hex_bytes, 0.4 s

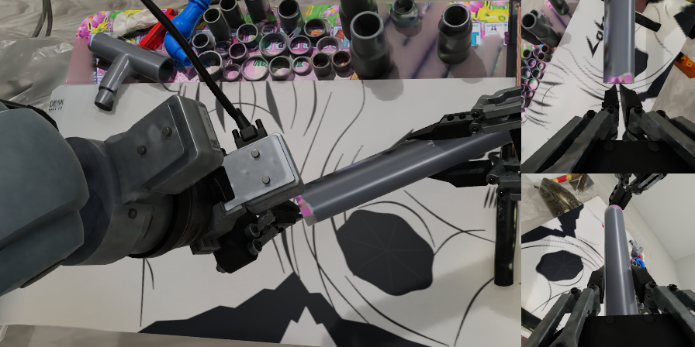R 19 554 223, -87 46 16, -25 -70 67, 34. L -95 565 181, 39 90 22, 35 7 -93, 5. Camera 705, -20 91 36, 98 22 0

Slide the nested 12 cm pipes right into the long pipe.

8077FD804800800800FFF8117FD80B7FE8067F7F20
